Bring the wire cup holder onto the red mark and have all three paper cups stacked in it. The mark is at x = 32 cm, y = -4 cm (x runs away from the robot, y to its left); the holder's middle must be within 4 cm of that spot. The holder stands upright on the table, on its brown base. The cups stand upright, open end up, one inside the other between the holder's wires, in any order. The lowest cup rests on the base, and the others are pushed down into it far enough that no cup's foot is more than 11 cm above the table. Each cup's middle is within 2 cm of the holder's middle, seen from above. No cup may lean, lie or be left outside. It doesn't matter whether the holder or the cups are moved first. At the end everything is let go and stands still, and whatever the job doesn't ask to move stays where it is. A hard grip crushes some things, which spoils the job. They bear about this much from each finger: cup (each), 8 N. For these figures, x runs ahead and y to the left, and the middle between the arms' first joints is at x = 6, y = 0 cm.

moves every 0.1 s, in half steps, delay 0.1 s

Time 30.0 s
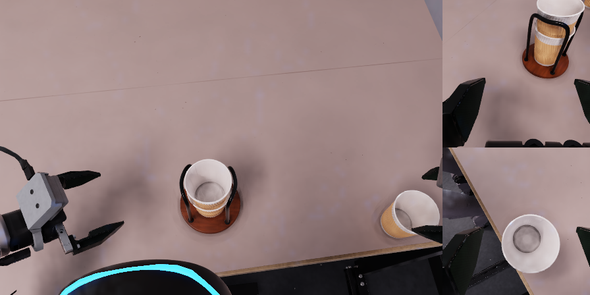C567 R572641288448584519537502593081e568588245 L459640290578543545551498414081e423636229

R510498497
R508496499
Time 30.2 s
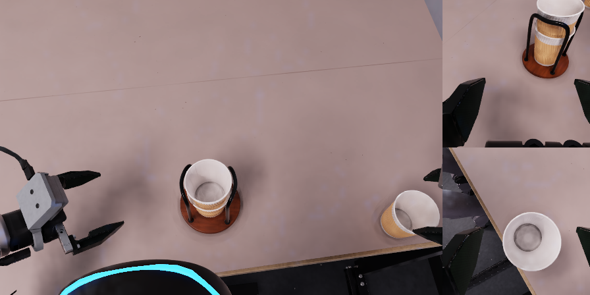C567 R572641288448584519538502592081e568588245 L459640290578543545551498414081e423636229

R504498499
hold
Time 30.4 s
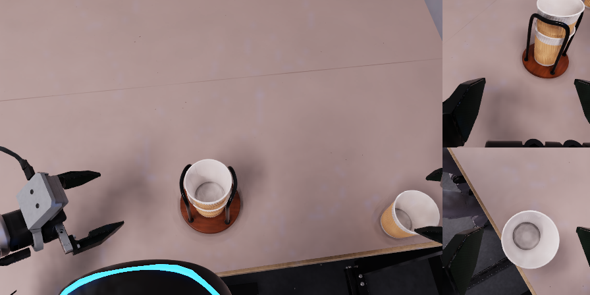C567 R573641288449584520539502592081e568588245 L459640290578543545551498414081e423636229

hold
hold
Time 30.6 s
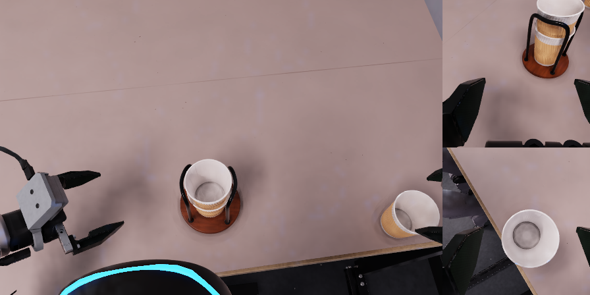C567 R573641288449584520539502592081e568588245 L459640290578543545551498414081e423636229

R502516502
R503532505
R505558507
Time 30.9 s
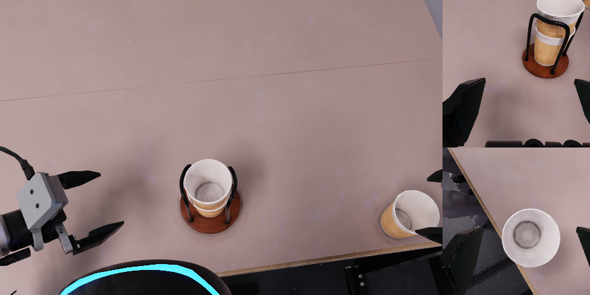C567 R573642288449584520540502592081e568589246 L459640290578543545551498414081e423636229

R505576505
R506568503498500498495
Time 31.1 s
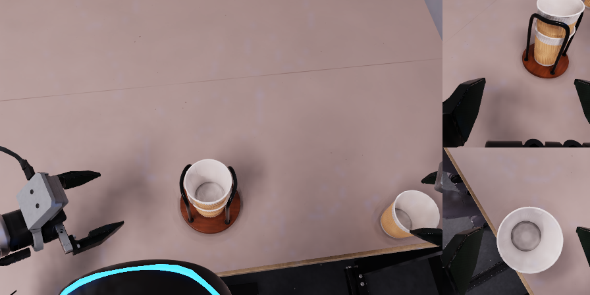C567 R573647288449583520540502592081e569592247 L459640290578543545551498414081e423636229

R504552501500500498495
R504528499500500498495
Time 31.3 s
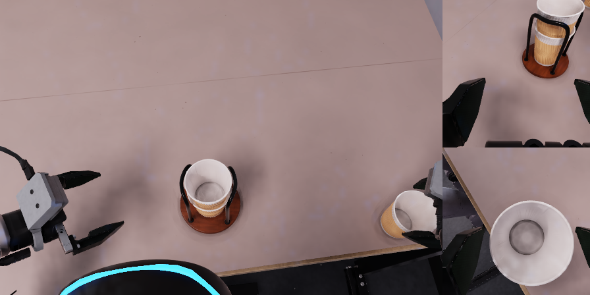C567 R574653289449583520540502592079e570595248 L459640290578543545551498414081e423636229

R500514498500498500495
R500504500500498500495
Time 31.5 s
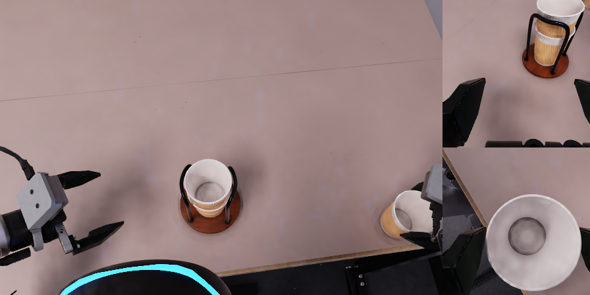C567 R574655288449584520540502592075e570597249 L459640290578543545551498414081e423636229

R498504500500500500495
R498502500498500500495
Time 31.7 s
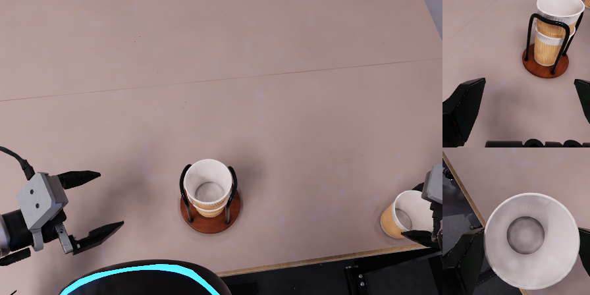C567 R574655289449584520540502592073e570597249 L459640290578543545551498414081e423636229

R496504499498500500495
R498504500498500500495
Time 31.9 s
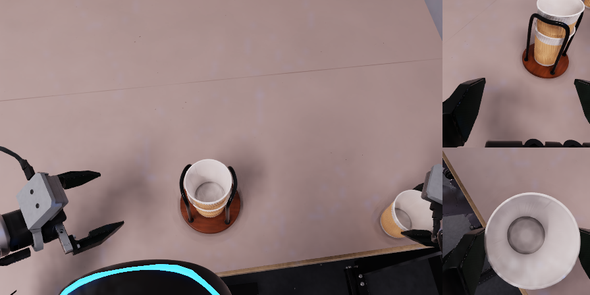C567 R574655289449584520540502592070e570597249 L459640290578543545551498414081e423636229

R498504500
R498502500500500502508
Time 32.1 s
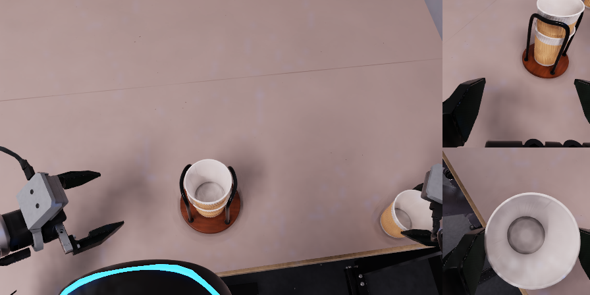C567 R574655289450584520540502592070e570597249 L459640290578543545551498414081e423636229

hold
hold
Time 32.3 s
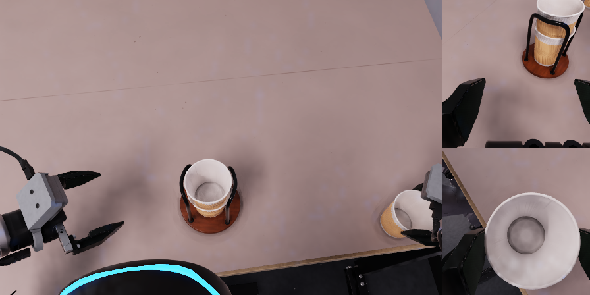C567 R574655289450584520540502592070e570597249 L459640290578543545551498414081e423636229

R498488500
R500474500
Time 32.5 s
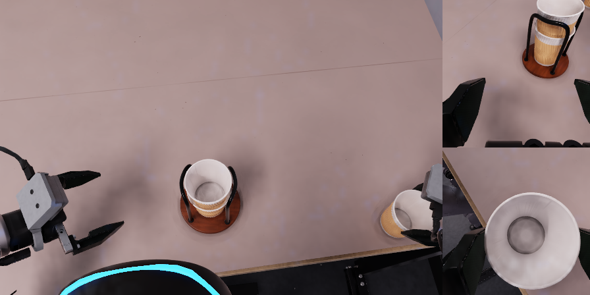C567 R574655289449584520540502592070e570597249 L459640290578543545551498414081e423636229

R486442502500496500500
R475412509
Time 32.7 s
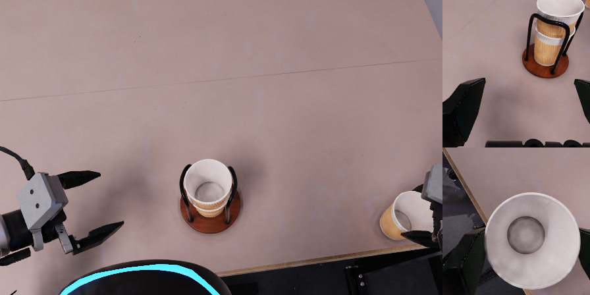C567 R574653288449584519540503592070e570595248 L459640290578543545551498414081e423636229

R428412510502486500500
R387428510498478502500
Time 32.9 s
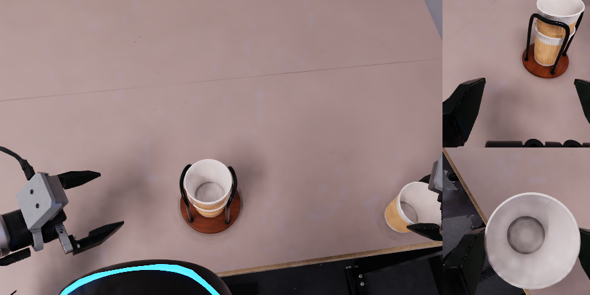C567 R571645289450584520538501592070e569589246 L459640290578543545551498414081e423636229

R365438515498472502500
R361440515500470500500
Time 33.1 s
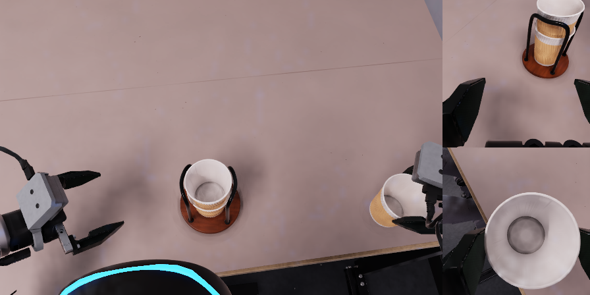C567 R564640290448584517534502594070e567585244 L459640290578543545551498414081e423636229

R360440517500470498500
R362436517502470498500
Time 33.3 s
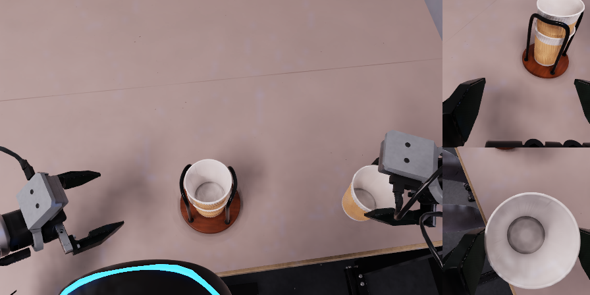C567 R549634292446584510524503597070e567583243 L459640290578543545551498414081e423636229

R362434519502472498500
R364432517505472497500
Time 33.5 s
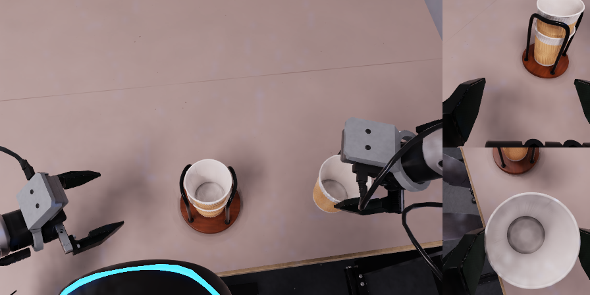C567 R540631293445583507517503599070e567584244 L459640290578543545551498414081e423636229

R385436516505478495500
R407444515505486495500
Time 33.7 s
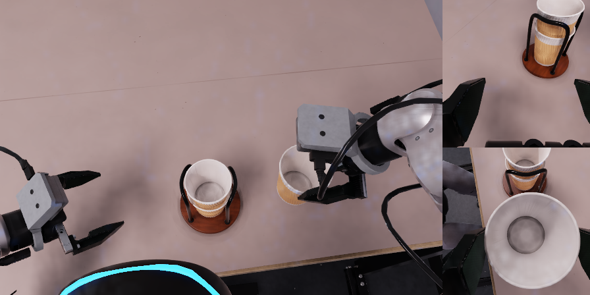C567 R523624295443582499503503600070e566591255 L459640290578543545551498414081e423636229

R442464512503494494500
R463478507501496496500
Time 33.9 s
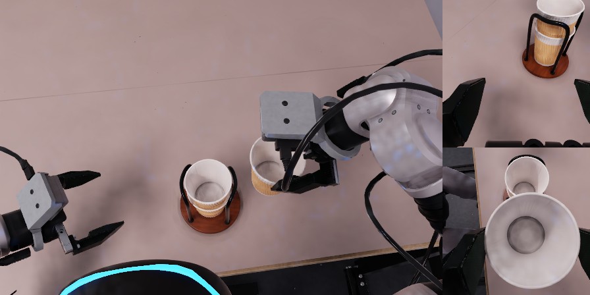C567 R514619296444583497498502600070e563593263 L459640290578543545551498414081e423636229

R485488506
R493490505
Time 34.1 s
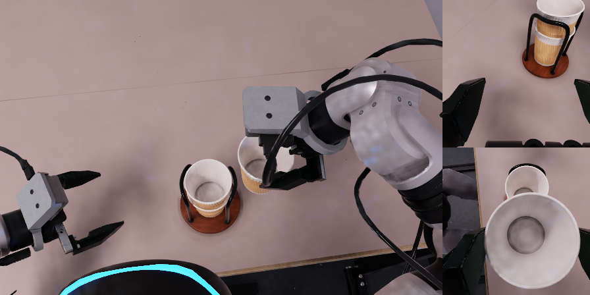C567 R512618296446584496497503600070e561593266 L459640290578543545551498414081e423636229

R497492504
R496490501506498501500
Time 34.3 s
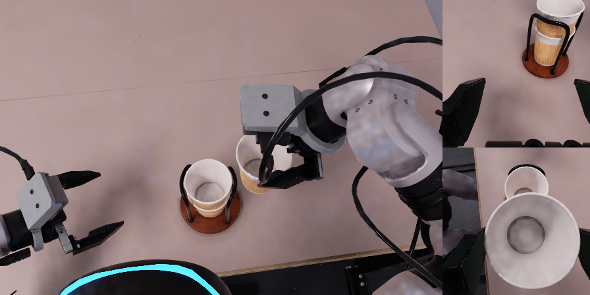C567 R511618297446584495498504600070e560593267 L459640290578543545551498414081e423636229

R496490501506498501500
R496490501506498501500
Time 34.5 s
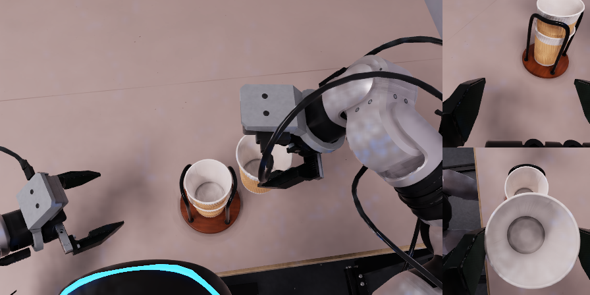C567 R511618296446584495498504600070e560593267 L459640290578543545551498414081e423636229

R498490502506498501500
R498494502
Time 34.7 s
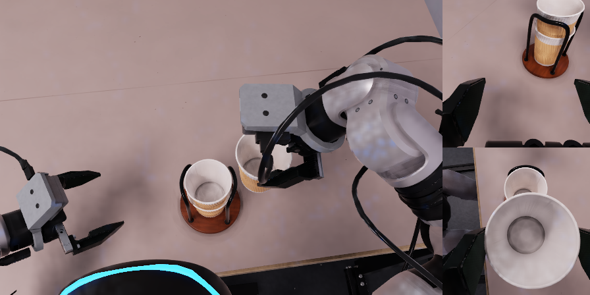C567 R511618297446584496498503600070e560593267 L459640290578543545551498414081e423636229

hold
hold
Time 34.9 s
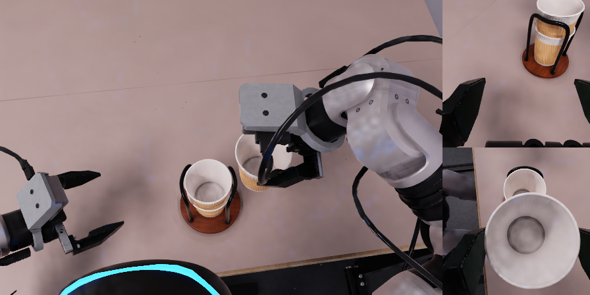C567 R511617297446584497497502600070e560593267 L459640290578543545551498414081e423636229

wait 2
R486500500
R472502498
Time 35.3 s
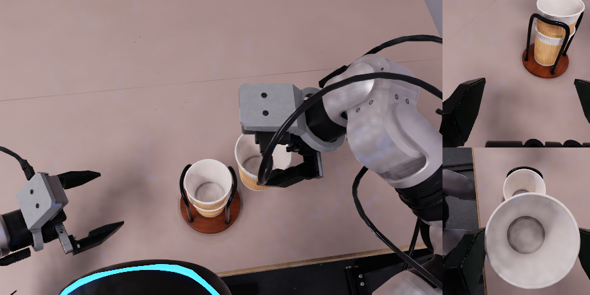C567 R511617297446584497497502600070e560593267 L459640290578543545551498414081e423636229

R446504498
R428506498
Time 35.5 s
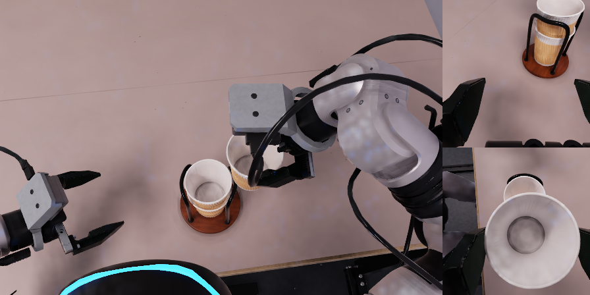C567 R507617297445584497496500600070e558593270 L459640290578543545551498414081e423636229

R424516497
R434526499496506497500e455502536
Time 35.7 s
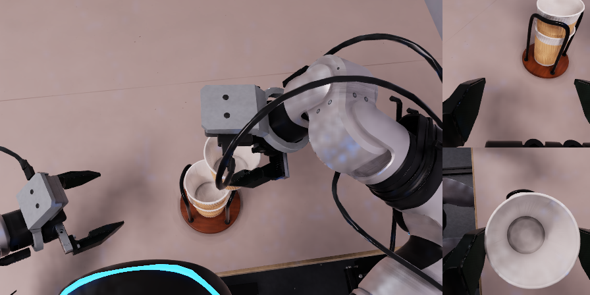C567 R500617297445584498495499600070e554593274 L459640290578543545551498414081e423636229

R464538499496506497500e477510517
R488546498
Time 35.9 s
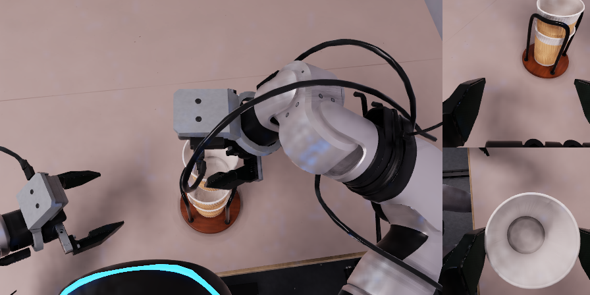C567 R495619297446584498495499600070e550593277 L459640290578543545551498414081e423636229

R502558500
R498562498
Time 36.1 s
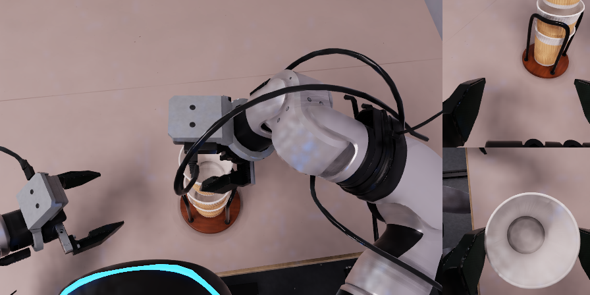C567 R493624297446584498498501600070e550596277 L459640290578543545551498414081e423636229

R496552497
R496542499
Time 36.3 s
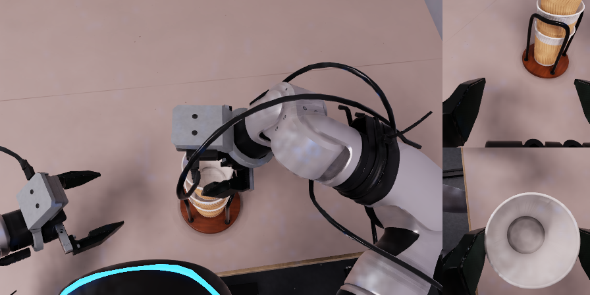C567 R493629297447585497498502600070e550599277 L459640290578543545551498414081e423636229

R498522500
R498510500
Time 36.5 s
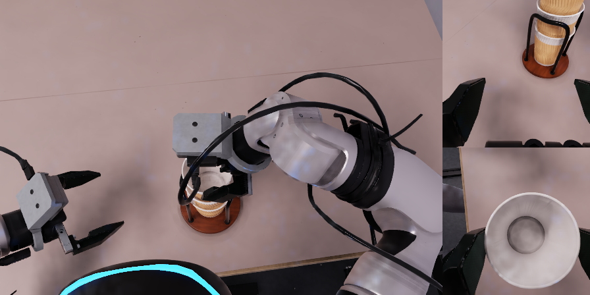C567 R493633296446584497498502600070e551601277 L459640290578543545551498414081e423636229

R500502498502498500514
R500502498500498500513
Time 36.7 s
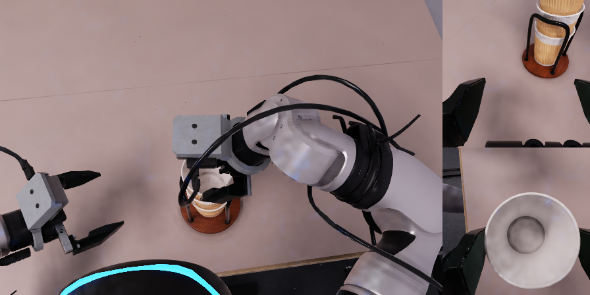C567 R493633296446584497497502600072e551602277 L459640290578543545551498414081e423636229

R500502498500500500508
hold
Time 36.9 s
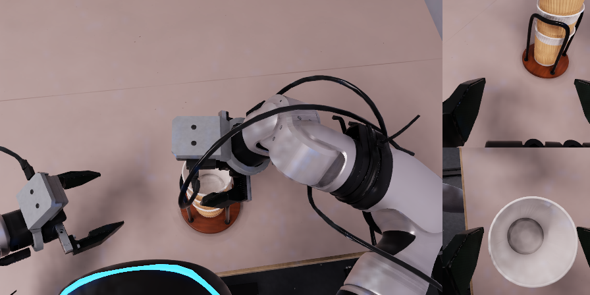C567 R493633296446584497497501600081e551602277 L459640290578543545551498414081e423636229

hold
hold
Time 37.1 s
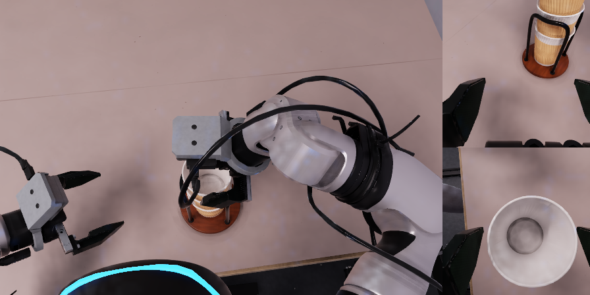C567 R493633296446584497497501600081e551602277 L459640290578543545551498414081e423636229

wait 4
R500486500
R500472500
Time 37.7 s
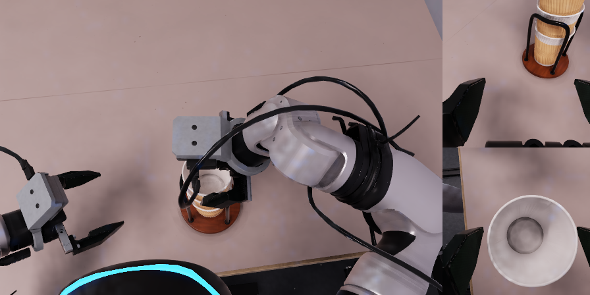C567 R493633296446584498497501600081e551602277 L459640290578543545551498414081e423636229

R516442500
R532422502
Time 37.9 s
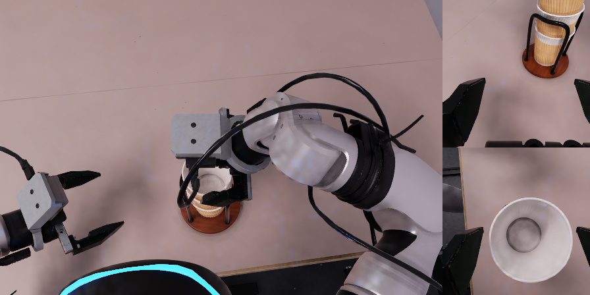C567 R493630296446584498497500600081e551600277 L459640290578543545551498414081e423636229

R566442501
R591474501
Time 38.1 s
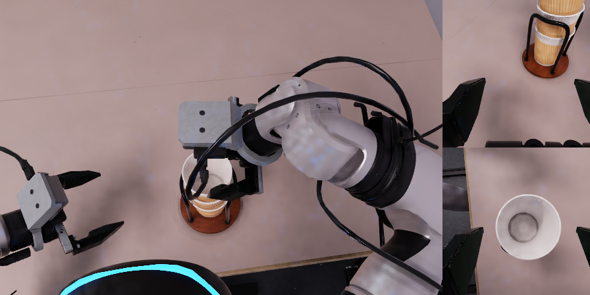C567 R496624296446584499498500600081e552596276 L459640290578543545551498414081e423636229

R581494501
R550496501500494502500
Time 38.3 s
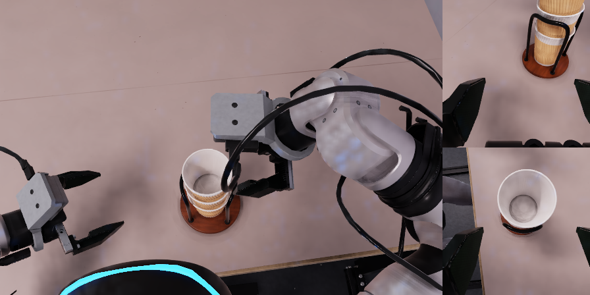C567 R506622297447584498499502600081e558593270 L459640290578543545551498414081e423636229

R520496501502494502500
R508498503
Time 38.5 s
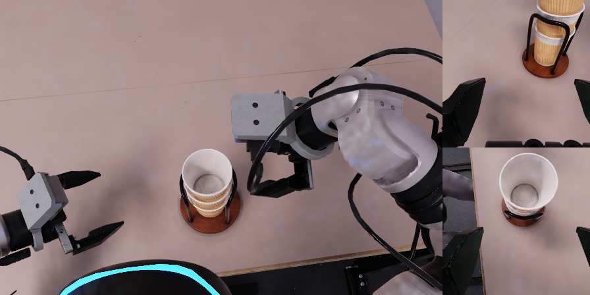C567 R510621296446584497498502600081e561593267 L459640290578543545551498414081e423636229

hold
hold
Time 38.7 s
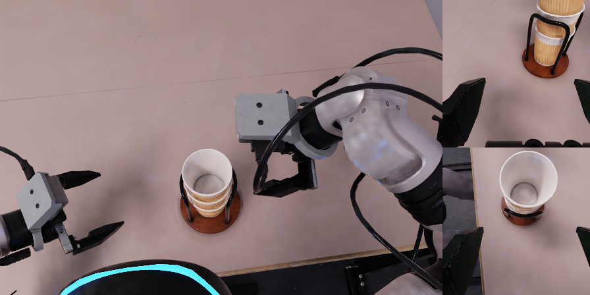C567 R510621296446584497497501600081e561593266 L459640290578543545551498414081e423636229

hold
hold
hold
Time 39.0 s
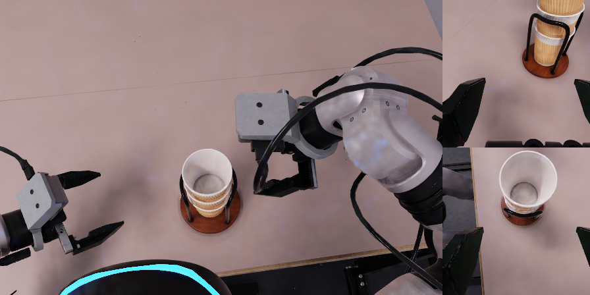C567 R510621297446584497497501600081e561593266 L459640290578543545551498414081e423636229

hold
hold
